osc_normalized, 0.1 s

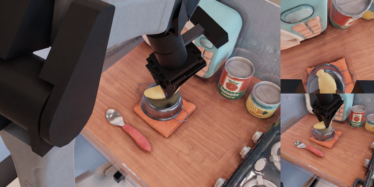R 353 70 61, 31 -12 -94, -32 -95 2, 26. Camera 33 -156 593, 42 40 -81, 68 -73 0

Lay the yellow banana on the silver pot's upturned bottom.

[0.000, 0.000, 0.000, 0.000, 0.000, 0.000, 0.43]
